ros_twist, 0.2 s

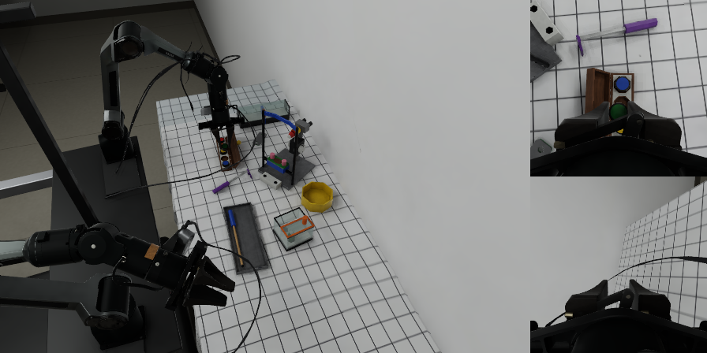R 214 -394 245, 81 -43 -40, -52 -19 -83, 29. L 324 194 67, -2 -39 -92, -100 6 0, 21. Camera 199 -694 836, 20 67 -72, 96 -28 0

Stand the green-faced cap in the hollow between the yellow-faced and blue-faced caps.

right_twist: {linear: {x: 0.000, y: 0.000, z: 0.000}, angular: {x: 0.00, y: 0.00, z: 0.00}}
right_gripper: {position: 0.028}
left_twist: {linear: {x: -0.004, y: -0.006, z: -0.039}, angular: {x: 0.00, y: 0.00, z: 0.00}}
left_gripper: {position: 0.000}
